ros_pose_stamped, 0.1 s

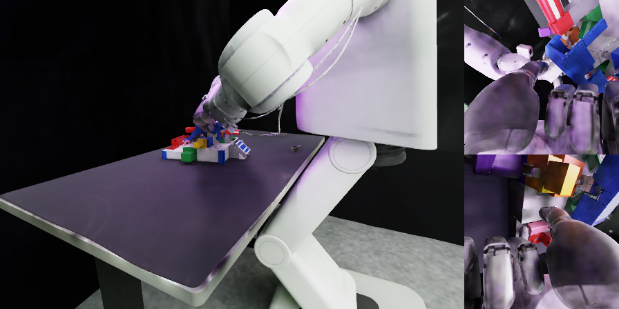R 553 -53 62, -32 43 -85, -89 17 42, 32, tips -40 -74 200, -37 -113 198, -18 -75 99, 1 -78 90, 19 -87 80. L 454 26 144, 19 -87 -46, 95 28 -14, 17, tips -41 84 194, -41 110 196, -17 75 101, 3 76 93, 21 82 84. Camera -30 775 243, 47 -85 -26, -88 -48 0
right_pose: {position: {x: 0.5531, y: -0.0530, z: 0.0619}, orientation: {x: -0.580, y: 0.766, z: 0.277, w: 0.002}}
right_gripper: {position: 0.0324}
right_thumb: {thumb_x: -0.0398, thumb_y: -0.0741, thumb_z: 0.1996}
right_index: {index_x: -0.0367, index_y: -0.1134, index_z: 0.1982}
right_middle: {middle_x: -0.0175, middle_y: -0.0746, middle_z: 0.0989}
right_ring: {ring_x: 0.0011, ring_y: -0.0783, ring_z: 0.0905}
right_little: {little_x: 0.0194, little_y: -0.0866, little_z: 0.0800}
left_pose: {position: {x: 0.4545, y: 0.0255, z: 0.1443}, orientation: {x: 0.482, y: 0.705, z: -0.360, w: 0.377}}
left_gripper: {position: 0.0166}
left_thumb: {thumb_x: -0.0407, thumb_y: 0.0835, thumb_z: 0.1941}
left_index: {index_x: -0.0406, index_y: 0.1100, index_z: 0.1957}
left_middle: {middle_x: -0.0166, middle_y: 0.0748, middle_z: 0.1008}
left_ring: {ring_x: 0.0027, ring_y: 0.0758, ring_z: 0.0927}
left_little: {little_x: 0.0206, little_y: 0.0825, little_z: 0.0842}

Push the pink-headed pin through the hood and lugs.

right_pose: {position: {x: 0.5520, y: -0.0490, z: 0.0620}, orientation: {x: -0.579, y: 0.766, z: 0.278, w: 0.003}}
right_gripper: {position: 0.0342}
right_thumb: {thumb_x: -0.0396, thumb_y: -0.0745, thumb_z: 0.1995}
right_index: {index_x: -0.0364, index_y: -0.1127, index_z: 0.1980}
left_pose: {position: {x: 0.4544, y: 0.0255, z: 0.1442}, orientation: {x: 0.482, y: 0.705, z: -0.360, w: 0.377}}
left_gripper: {position: 0.0004}
left_thumb: {thumb_x: -0.0411, thumb_y: 0.0826, thumb_z: 0.1945}
left_index: {index_x: -0.0406, index_y: 0.1098, index_z: 0.1956}
left_ring: {ring_x: 0.0028, ring_y: 0.0757, ring_z: 0.0928}
